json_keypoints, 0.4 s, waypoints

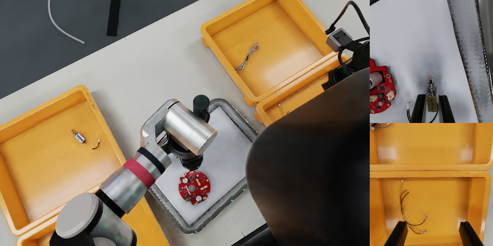R 228 -404 174, 16 -4 -99, -1 -100 4, 65. L 282 16 27, -7 1 -100, 98 -16 -7, 13. Camera 163 94 851, 23 -14 -96, -51 -86 0
{"right": {"points": [209.1, -398.7, 292.0, 228.6, -361.2, 171.9, 227.7, -446.6, 175.4]}, "left": {"points": [290.7, 14.7, 147.1, 298.4, 13.6, 26.2, 266.3, 18.7, 28.5]}}

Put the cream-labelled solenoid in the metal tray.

{"left": {"points": [290.6, 14.9, 146.8, 309.3, 12.1, 25.1, 255.0, 20.7, 29.0]}}
